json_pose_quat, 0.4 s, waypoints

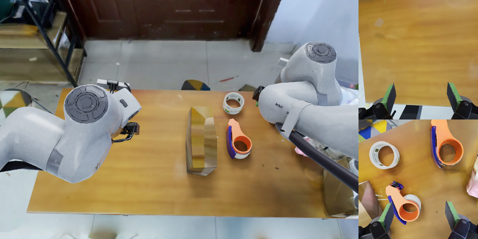R 523 -326 206, 17 -2 -98, -32 -95 -3, 87. L 385 191 286, 31 13 -94, -1 -99 -14, 88. Camera 69 -10 954, 47 1 -88, 2 -100 0
{"right": {"position": [0.523, -0.326, 0.206], "rotation": [0.003, -0.983, 0.161, -0.088], "gripper": 0.087}, "left": {"position": [0.385, 0.191, 0.286], "rotation": [0.069, -0.985, 0.018, -0.157], "gripper": 0.088}}

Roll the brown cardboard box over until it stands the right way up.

{"right": {"position": [0.411, -0.381, 0.323], "rotation": [0.006, -0.980, 0.066, -0.187], "gripper": 0.088}, "left": {"position": [0.422, 0.040, 0.209], "rotation": [0.109, -0.991, 0.021, -0.080]}}
